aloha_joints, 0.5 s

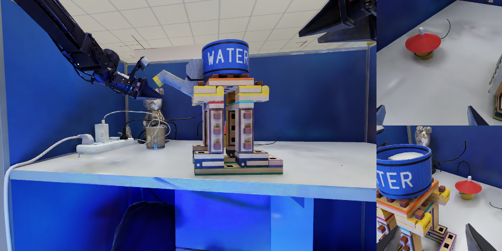R joints -14 27 26 -5 -42 -5, 258 -247 265, 88 47 -11, 47 -88 0, 56. L joints -9 122 99 -10 53 31, 532 88 198, 37 -87 -33, -92 -38 -3, 70. Camera -54 -23 124, 100 1 -4, 1 -100 -1
[-0.160, 2.131, 1.732, -0.177, 0.930, 0.545, 0.80, -0.252, 0.469, 0.457, -0.095, -0.741, -0.093, 0.64]

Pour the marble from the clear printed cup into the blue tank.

[-0.081, 2.286, 1.650, 0.263, 0.924, 0.357, 0.98, -0.261, 0.472, 0.461, -0.081, -0.762, -0.100, 0.65]
